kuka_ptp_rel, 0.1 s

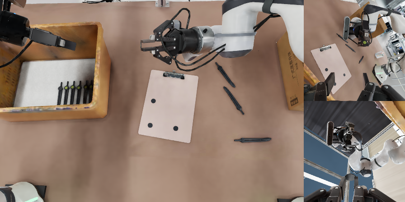R joints 9 47 25 -91 95 89 -6, 478 37 353, -37 84 38, -71 0 -70, 20. L joints -13 -11 2 -134 -67 113 55, 457 240 379, -2 -87 -49, -51 -41 76, 56. Camera 134 -24 853, 33 7 -94, 4 -100 -6

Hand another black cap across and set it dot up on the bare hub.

R: PTP_REL {A1 -0.09, A2 -0.09, A3 0.07, A4 -0.15, A5 -0.06, A6 0.12, A7 -0.03}
R: GRIP(0.5)
L: PTP_REL {A1 -1.24, A2 3.40, A3 -0.72, A4 1.02, A5 -6.61, A6 -1.32, A7 6.94}
